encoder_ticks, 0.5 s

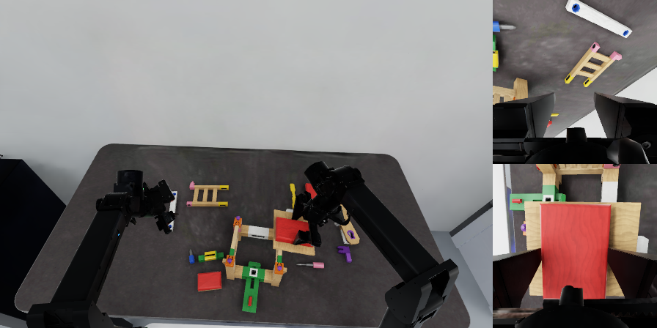R joints 25 104 104 -84 -23 121, 297 -96 198, -10 39 -91, 99 -5 -13, 74. L joints 7 83 72 -49 23 59, 363 281 179, 49 -33 -81, 79 57 24, 46. Camera -55 41 886, 66 1 -75, 4 -100 2
2329,3226,3229,1096,1789,3423,74,2127,2993,2863,1493,2309,2718,46

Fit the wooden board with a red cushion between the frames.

2447,3176,3146,1239,1740,3614,33,2127,2993,2863,1493,2309,2718,47
